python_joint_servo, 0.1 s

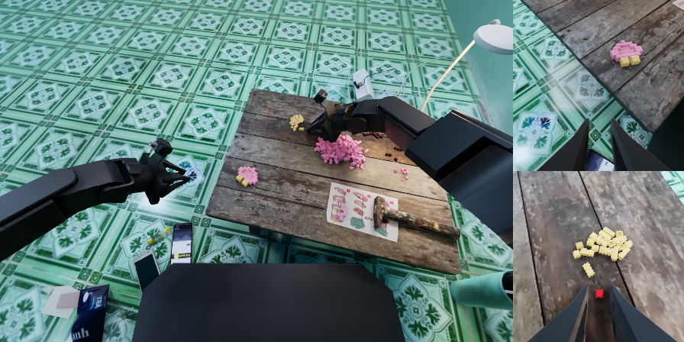R joints -47 20 52 -35 -28 44 15, 690 -146 15, 38 58 -72, 84 -54 0, 22. L joints 17 -53 -47 95 43 -21 -22, 486 209 73, 43 -61 -67, -82 -57 0, 22. Torso joints 273. Base. Camera 217 24 570, 50 1 -87, 0 -100 0
right.servo_j([-0.819, 0.349, 0.905, -0.608, -0.494, 0.765, 0.261])
right.gripper.move(0.022)
left.servo_j([0.291, -0.925, -0.824, 1.661, 0.751, -0.371, -0.387])
left.gripper.move(0.022)
torso.move(0.273)
base.move(0.000, 0.000, 0.000)

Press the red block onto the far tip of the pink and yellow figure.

right.servo_j([-0.820, 0.349, 0.906, -0.608, -0.493, 0.772, 0.258])
right.gripper.move(0.021)
left.gripper.move(0.021)
